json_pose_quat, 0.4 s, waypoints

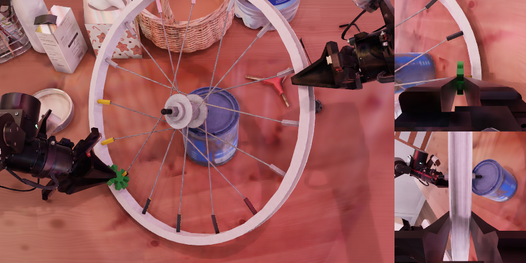R 399 -140 270, 11 82 -56, 44 -55 -71, 22. L 362 172 58, 7 -70 -71, -30 66 -69, 9. Camera -7 -15 844, 50 4 -87, -1 -100 -5
{"right": {"position": [0.399, -0.140, 0.270], "rotation": [0.443, -0.866, -0.175, -0.154], "gripper": 0.022}, "left": {"position": [0.362, 0.172, 0.058], "rotation": [0.025, 0.151, -0.912, 0.380], "gripper": 0.009}}

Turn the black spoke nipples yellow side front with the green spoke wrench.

{"right": {"gripper": 0.000}, "left": {"position": [0.363, 0.169, 0.056], "rotation": [0.029, 0.153, -0.912, 0.380], "gripper": 0.023}}
